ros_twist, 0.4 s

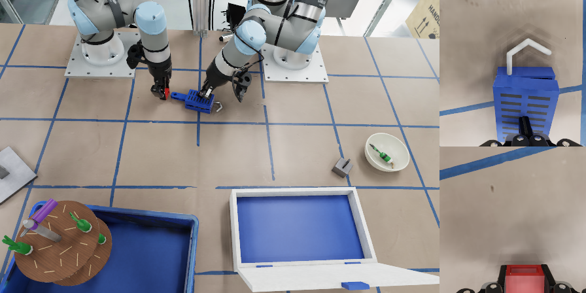R 202 -124 20, 0 0 -100, -97 26 0, 39. L 236 7 53, -11 -41 -91, 96 -26 0, 0. Camera 878 10 813, -50 6 -86, 2 100 6

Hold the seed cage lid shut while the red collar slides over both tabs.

right_twist: {linear: {x: 0.000, y: 0.000, z: 0.000}, angular: {x: 0.00, y: 0.00, z: 0.00}}
right_gripper: {position: 0.000}
left_twist: {linear: {x: 0.002, y: -0.001, z: -0.007}, angular: {x: 0.00, y: 0.00, z: 0.00}}
left_gripper: {position: 0.000}
